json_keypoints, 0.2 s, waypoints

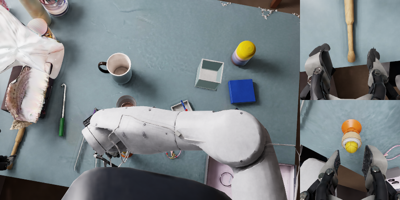R 245 86 81, -8 -9 -99, 77 -64 0, 40. L 161 467 70, 36 -4 -93, -10 -99 0, 61. Camera 189 -6 1039, 23 4 -97, 17 -99 0
{"right": {"points": [254.4, 97.4, 199.9, 221.7, 105.7, 80.8, 267.9, 66.9, 80.7]}, "left": {"points": [118.7, 471.9, 181.8, 157.2, 426.7, 69.9, 165.4, 507.4, 69.5]}}

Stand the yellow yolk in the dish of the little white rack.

{"right": {"points": [254.5, 97.1, 192.1, 222.6, 105.3, 72.9, 268.6, 66.8, 73.0]}, "left": {"points": [118.7, 471.7, 181.7, 157.2, 425.9, 69.8, 165.4, 507.6, 69.4]}}
